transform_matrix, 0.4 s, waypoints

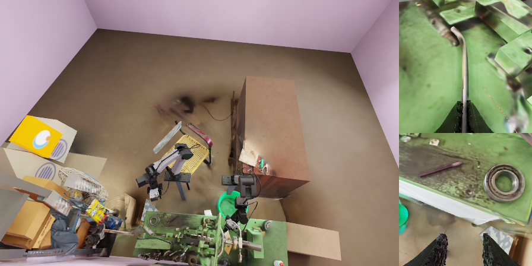R 204 -323 148, 59 22 -77, 35 -94 0, 31. L 357 149 11, 67 -60 -44, -63 -77 8, 6. Camera 468 -17 1470, -52 -4 -85, -7 100 0
right matrix: 0.724 0.350 0.595 0.204 0.269 -0.937 0.224 -0.323 0.636 -0.002 -0.772 0.148; gripper: 0.031
left matrix: 0.392 -0.630 0.670 0.357 -0.225 -0.772 -0.595 0.149 0.892 0.083 -0.444 0.011; gripper: 0.006

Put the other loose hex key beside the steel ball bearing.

right gripper: 0.030
left matrix: 0.312 -0.674 0.669 0.359 -0.223 -0.737 -0.638 0.140 0.924 0.049 -0.380 0.032; gripper: 0.000
